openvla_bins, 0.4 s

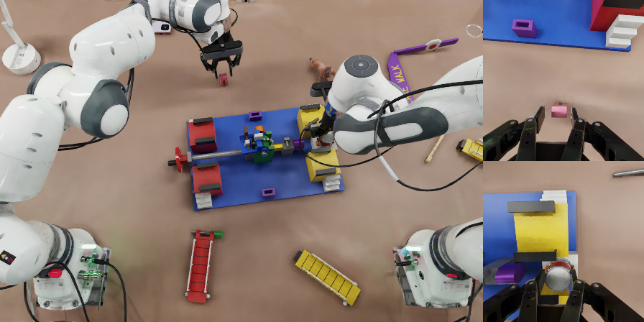R 267 -75 1037, 2 37 93, 99 -13 3, 44. L -64 -303 1154, 6 58 81, -98 21 -7, 44. Camera 1027, -1 -35 -94

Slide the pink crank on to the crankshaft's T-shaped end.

126 126 128 128 128 128 10 128 128 128 128 128 128 132
